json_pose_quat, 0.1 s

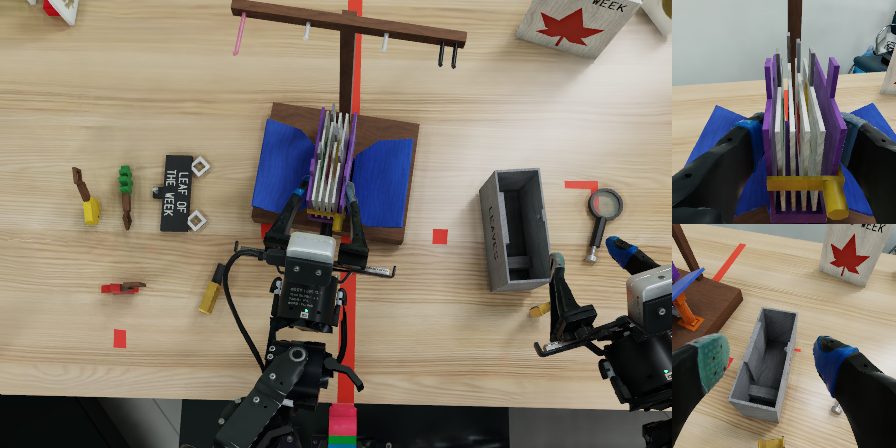R 248 -234 190, 89 27 -37, 28 -96 -1, 51. L 322 18 147, 99 -14 -1, -14 -99 0, 38. Camera 132 7 822, 22 0 -98, 1 -100 0
{"right": {"position": [0.248, -0.234, 0.190], "rotation": [0.085, -0.819, -0.114, -0.555], "gripper": 0.051}, "left": {"position": [0.322, 0.018, 0.147], "rotation": [0.050, 0.709, -0.052, 0.701], "gripper": 0.038}}

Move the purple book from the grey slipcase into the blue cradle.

{"right": {"gripper": 0.052}, "left": {"position": [0.320, 0.017, 0.140], "rotation": [0.050, 0.712, -0.052, 0.698], "gripper": 0.000}}
